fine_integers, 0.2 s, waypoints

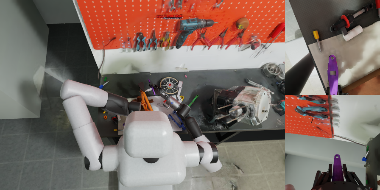R 455 -46 209, 65 74 14, 17 4 -98, 25. L 243 60 49, -8 -7 -99, 96 -26 -6, 20. Camera -117 42 1152, 47 -3 -88, -5 -100 1
45524,-4614,20853,-13915,4435,-6756,2516,24261,6044,4895,24879,19051,-1632,1966

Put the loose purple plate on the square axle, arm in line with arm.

45526,-4608,20855,-13911,4451,-6752,0,25923,6256,5852,23438,20365,-3399,611
